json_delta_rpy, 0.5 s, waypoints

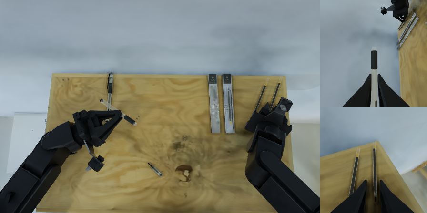R 508 -370 12, 76 -33 -56, -38 -92 2, 21. L 455 42 113, 44 -89 12, -15 -21 -97, 10. Camera 312 -73 826, 23 2 -97, 3 -100 -1

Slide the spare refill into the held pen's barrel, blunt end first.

{"right": {"position": {"x": 5.4, "y": 5.9, "z": -3.0}, "rotation": {"roll": 1.0, "pitch": -0.1, "yaw": 0.3}, "grip": 0.00}, "left": {"position": {"x": 0.5, "y": 0.4, "z": 3.2}, "rotation": {"roll": -0.3, "pitch": -0.1, "yaw": 0.1}, "grip": 0.00}}
